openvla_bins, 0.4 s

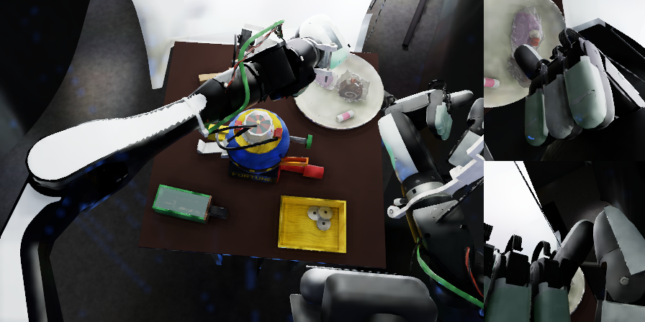R 312 -81 535, 82 -32 48, 56 61 -55, 4, tips 46 86 65, 46 57 68, 21 76 6, 35 74 -10, 48 73 -25. L 114 -162 774, 10 48 87, 66 -69 30, 36, tips 31 -101 74, 31 -38 76, 20 -73 13, 36 -71 1, 49 -73 -16. Camera 767, 0 -35 -94

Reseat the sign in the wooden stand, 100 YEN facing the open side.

124 117 121 138 155 104 32 128 129 128 128 127 128 128 128 128 128 128 128 128 128 128 94 119 131 125 131 92 110 128 128 128 128 128 128 128 128 128 128 128 128 128 128 128
